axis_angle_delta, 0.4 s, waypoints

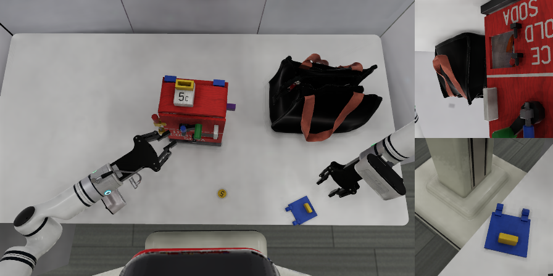R 226 -325 59, -30 38 -87, 75 66 3, 37. L 317 78 203, 56 -83 -2, 83 56 6, 21. Camera 147 -11 866, 25 0 -97, -1 -100 0

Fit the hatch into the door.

right position: -0.8 -0.7 -0.7; rotation: -0.08 0.75 0.66 2.6; gripper: 3.7
left position: 0.0 0.0 0.0; rotation: -0.76 0.05 0.64 0.1; gripper: 2.1
